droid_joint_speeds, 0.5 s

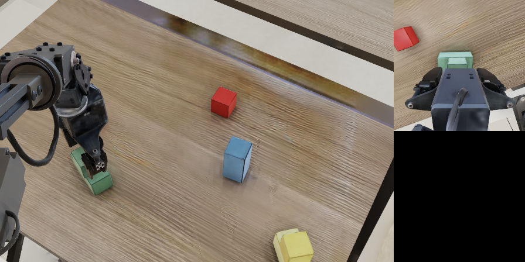R joints 29 1 30 0 60 54, 231 128 67, -3 -2 -100, -42 -91 3, 49. Camera 14 -165 585, 50 30 -81, 51 -86 0

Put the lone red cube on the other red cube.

[0.05, 0.33, -0.50, 0.00, 0.14, -0.34, 0.00]
